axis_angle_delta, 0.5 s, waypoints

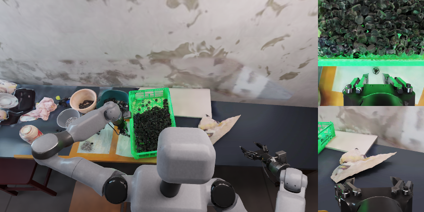R 298 -452 165, 76 31 -57, 36 -93 -2, 88. L 402 272 38, 3 -16 -99, -98 -18 0, 32. Camera -154 25 1205, 56 3 -83, 5 -100 -1

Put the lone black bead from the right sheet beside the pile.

right gripper: 8.7
left position: -0.2 -0.7 -2.7; rotation: -0.79 0.56 -0.27 0.1; gripper: 3.2
